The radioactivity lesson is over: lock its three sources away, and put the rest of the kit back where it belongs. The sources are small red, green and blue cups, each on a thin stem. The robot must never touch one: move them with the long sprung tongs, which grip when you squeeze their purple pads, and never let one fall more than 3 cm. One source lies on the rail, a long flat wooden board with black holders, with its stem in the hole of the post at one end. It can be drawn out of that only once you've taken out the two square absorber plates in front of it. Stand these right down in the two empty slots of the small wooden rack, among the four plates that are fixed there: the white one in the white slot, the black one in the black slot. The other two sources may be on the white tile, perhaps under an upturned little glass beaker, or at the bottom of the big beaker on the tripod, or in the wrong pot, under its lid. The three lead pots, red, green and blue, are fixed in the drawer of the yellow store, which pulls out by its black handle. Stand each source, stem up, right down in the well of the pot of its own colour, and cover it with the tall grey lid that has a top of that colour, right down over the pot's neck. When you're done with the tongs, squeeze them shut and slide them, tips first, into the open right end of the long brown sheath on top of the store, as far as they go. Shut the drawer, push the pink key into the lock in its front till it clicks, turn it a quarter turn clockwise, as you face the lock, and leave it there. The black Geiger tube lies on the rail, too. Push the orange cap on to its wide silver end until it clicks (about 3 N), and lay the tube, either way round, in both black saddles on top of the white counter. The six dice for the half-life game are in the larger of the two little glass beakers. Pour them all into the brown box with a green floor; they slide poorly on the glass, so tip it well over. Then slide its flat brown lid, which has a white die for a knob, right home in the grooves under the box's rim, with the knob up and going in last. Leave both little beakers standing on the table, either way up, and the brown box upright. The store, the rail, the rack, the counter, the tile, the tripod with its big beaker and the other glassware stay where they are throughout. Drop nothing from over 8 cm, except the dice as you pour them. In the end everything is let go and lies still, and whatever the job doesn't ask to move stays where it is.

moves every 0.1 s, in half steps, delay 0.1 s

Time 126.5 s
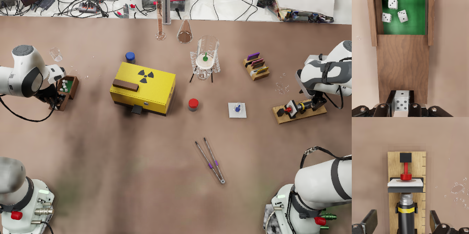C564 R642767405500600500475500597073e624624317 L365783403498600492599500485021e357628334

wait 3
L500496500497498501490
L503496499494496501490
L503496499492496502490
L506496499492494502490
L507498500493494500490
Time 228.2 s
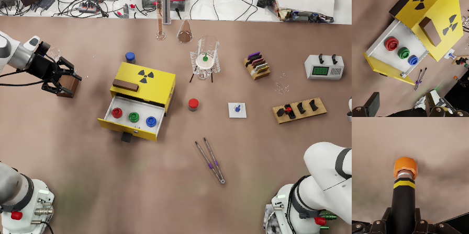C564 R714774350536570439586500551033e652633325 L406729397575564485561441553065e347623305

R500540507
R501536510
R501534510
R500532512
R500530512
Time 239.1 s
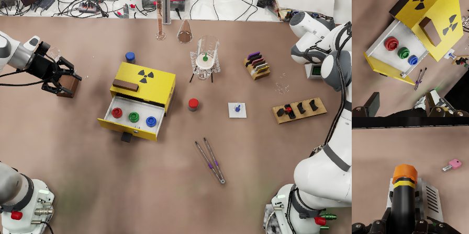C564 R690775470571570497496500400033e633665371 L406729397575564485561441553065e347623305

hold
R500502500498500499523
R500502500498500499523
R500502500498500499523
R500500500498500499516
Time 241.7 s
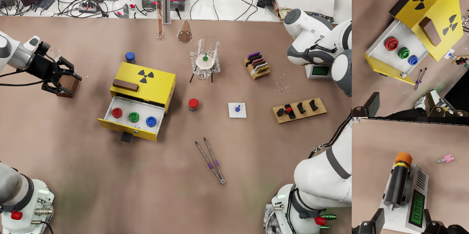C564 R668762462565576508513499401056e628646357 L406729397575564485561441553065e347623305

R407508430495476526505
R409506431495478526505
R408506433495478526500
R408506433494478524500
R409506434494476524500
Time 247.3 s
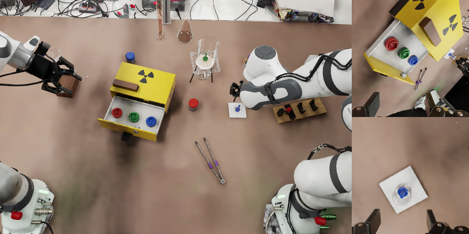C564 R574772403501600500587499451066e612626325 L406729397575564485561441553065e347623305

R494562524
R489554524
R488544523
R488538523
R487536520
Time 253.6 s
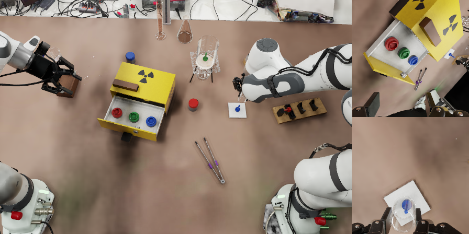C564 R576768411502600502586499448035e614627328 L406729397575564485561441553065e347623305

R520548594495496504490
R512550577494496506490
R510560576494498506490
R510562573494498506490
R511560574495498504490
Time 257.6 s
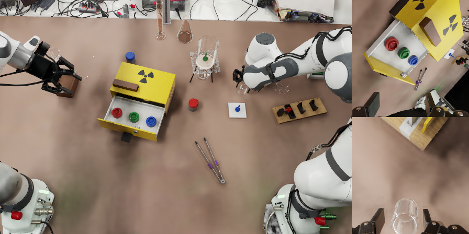C564 R582789433500600500587500450056e619643355 L406729397575564485561441553065e347623305

R503496495
R501456487
R499418480497498501500
R484416454496488502500
R472428429493480503500
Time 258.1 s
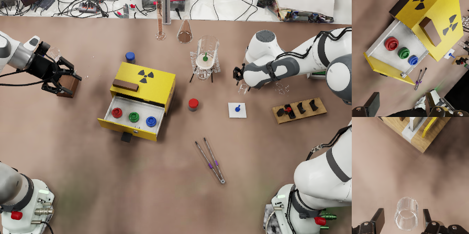C564 R581783433501600501587500450056e618641352 L406729397575564485561441553065e347623305

R468454413493476503500
R465478403491474503500
R463490402491472506500
R464494408491472506500
R463492409491470506500
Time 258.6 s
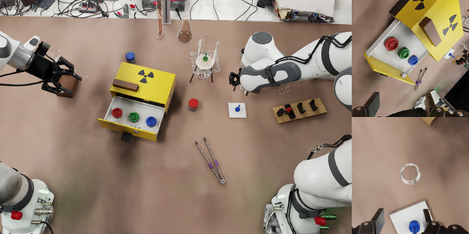C564 R574776419501600497593498463056e616633341 L406729397575564485561441553065e347623305

R462490411493470507500
R462488416493472507500
R460486415494472506500
R459484416494470506500
R460484419494470506500
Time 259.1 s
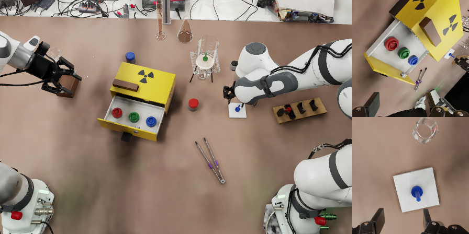C564 R566775403501600492598498480056e613630334 L406729397575564485561441553065e347623305

R461484417494470506500
R462484416495470504500
R462484418495472504500
R459484416493470503500
R456482417493470503500
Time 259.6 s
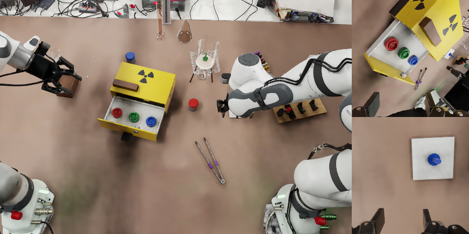C564 R559774387501599489600498497056e609627326 L406729397575564485561441553065e347623305

R455482418493470503500
R453482417496470502500
R452482416496470502500
R452482419496470502500
R452482419496470502500
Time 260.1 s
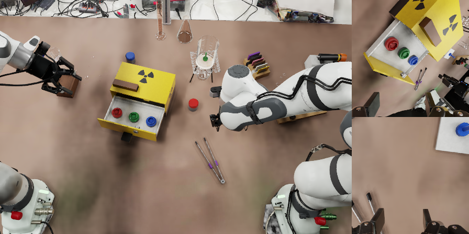C564 R551773371504599485599498515056e606625318 L406729397575564485561441553065e347623305

R452482419493470503500
R454482425493470503500
R464484446495478504500
R467486455497480505500
R470486462497482505500
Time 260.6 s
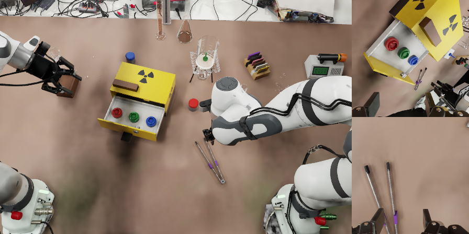C564 R545772357508598483595497530056e603624311 L406729397575564485561441553065e347623305

R470488462497484505500
R471488464497486505500
R473488468497486505500
R474486474497488505500
R476486478497488505500
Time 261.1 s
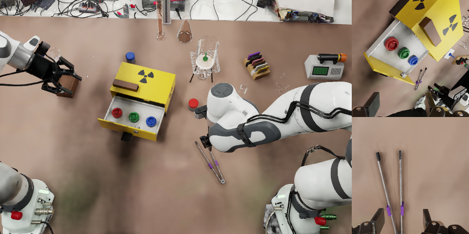C564 R542772351510598482593497537056e602624308 L406729397575564485561441553065e347623305

R476486478497490505500
R475486479497490505500
R475486479497490505500
R477486485497492505500
R479486489498494506500
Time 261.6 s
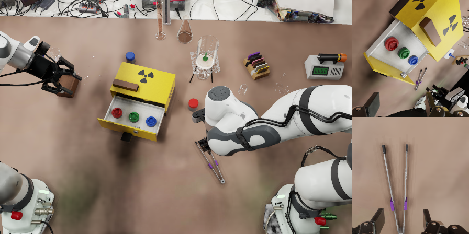C564 R541772348511598482591497540056e602624307 L406729397575564485561441553065e347623305

R480486494498496506500
R482486495498496506500
R482488495498496506500
R482488495498496506500
R483488496498496506500
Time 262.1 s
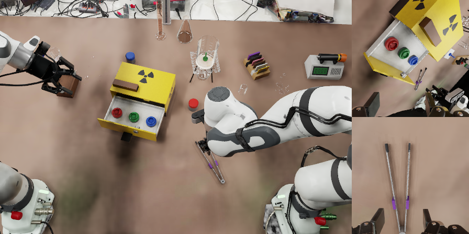C564 R540771347510598482591498541056e602624306 L406729397575564485561441553065e347623305

R487490499
R492494502
R494498501
R497500501
hold
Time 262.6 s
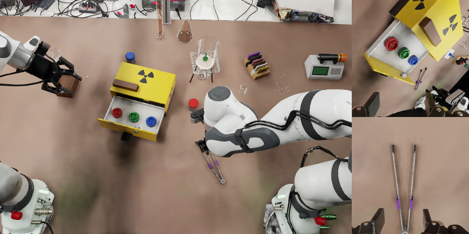C564 R538770347509598482590500543056e602624305 L406729397575564485561441553065e347623305

hold
R503530488
R505558477
R505558477
R505578470
R501582469
R499576473
R496574473493504503500
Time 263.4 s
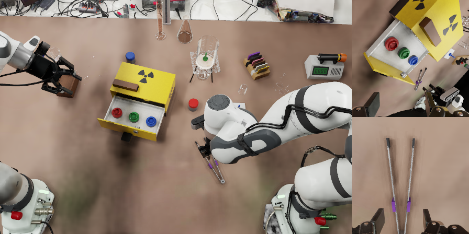C564 R540778345510598484590498544056e601625313 L406729397575564485561441553065e347623305

R495568475493504503500
R494562477495504504500
R491556477495504504500
R491546480
R493540481
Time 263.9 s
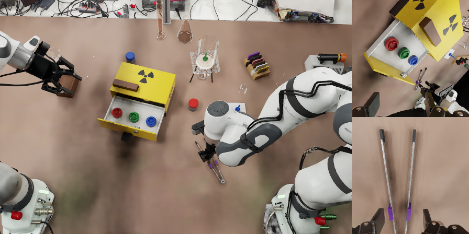C564 R541787342510598482590499543056e601629326 L406729397575564485561441553065e347623305

R492536483
R491536485
R491536485
R492536483
R491530485
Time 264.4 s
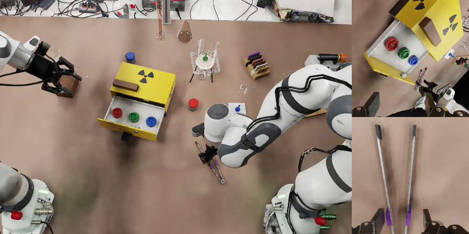C564 R542790342510598482590499543056e599630330 L406729397575564485561441553065e347623305

R491526485
R490522486
R489520488
R489518488
R489518488
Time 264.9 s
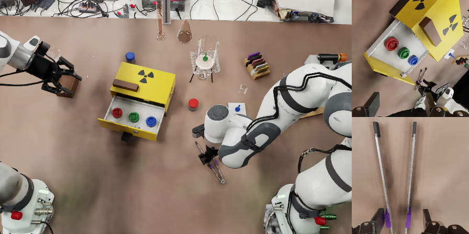C564 R542792341510598481590499543056e599631332 L406729397575564485561441553065e347623305

R492516487
R494512491
R496506495
hold
hold
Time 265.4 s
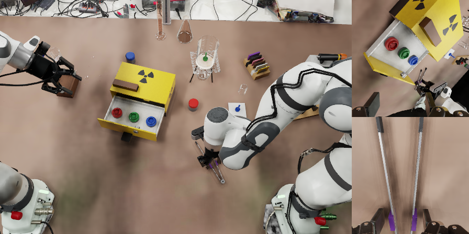C564 R540794339509598480591501542056e598633335 L406729397575564485561441553065e347623305

R502496504
R502496504
R503496502
R503496502
R503496502
R503496502
R503496502
R503496502
R503496502
R503496502
R503496502
R503498502
R504498500
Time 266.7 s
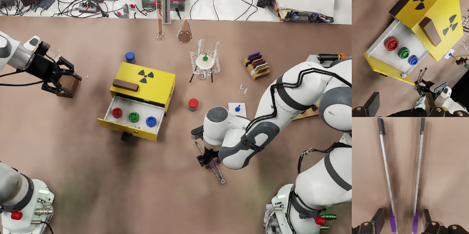C564 R540794340508598480591501542056e598633335 L406729397575564485561441553065e347623305

R504500498
R504500498
R505500496
R505500496
R504500498
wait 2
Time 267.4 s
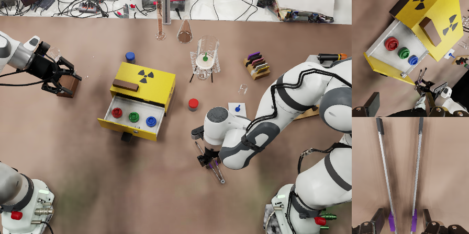C564 R540794340509598481591500542056e598633334 L406729397575564485561441553065e347623305

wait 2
R497468505
R494436513
R490406522
R492390535
R491386544
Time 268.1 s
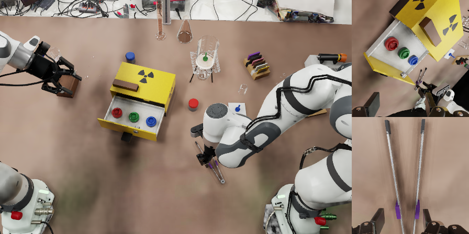C564 R539786340509597479591501541056e601629327 L406729397575564485561441553065e347623305

R487386546506496502500
R486416536505496503500
R484446525504496505500
R484472514
R481488504496498507500
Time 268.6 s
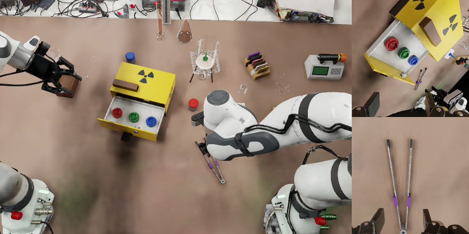C564 R540771346511598483591496541056e601624303 L406729397575564485561441553065e347623305

R479494499493498507500
R479496499493498507500
R481496500493498507500
R483496501494498506500
R487498501495500504500
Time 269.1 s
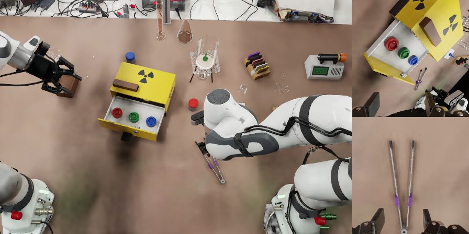C564 R539770346510598483591498542056e601624302 L406729397575564485561441553065e347623305

R490500501
R494502498
R497502498
R499502497
hold
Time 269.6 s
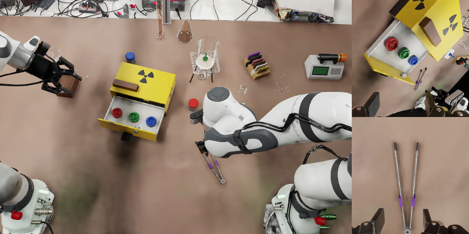C564 R537770346508598481591500542056e601624303 L406729397575564485561441553065e347623305

hold
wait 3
R505528492
R510556485
R510556485
R506574476
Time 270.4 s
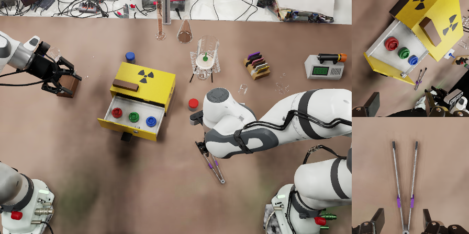C564 R539772346510598481590499543056e601625307 L406729397575564485561441553065e347623305

R503576473
R501568477
R500566474497504505500
R497558475
R495552478
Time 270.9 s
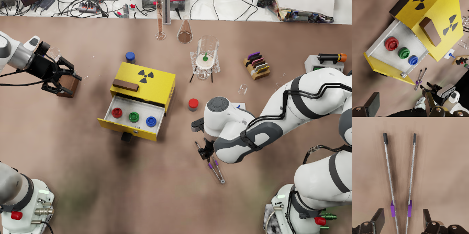C564 R541783343510598480590500543056e602628324 L406729397575564485561441553065e347623305

R495544478
R494534480
R494526484
R494522487
R493522488
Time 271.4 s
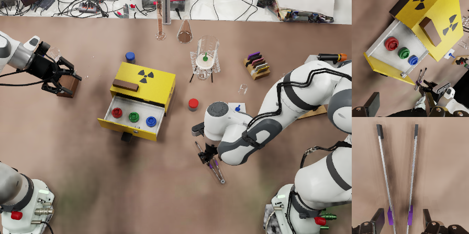C564 R541790342509597479590500543056e601631333 L406729397575564485561441553065e347623305

R494524487
R493522486
R491516485
R490510486
R489506491
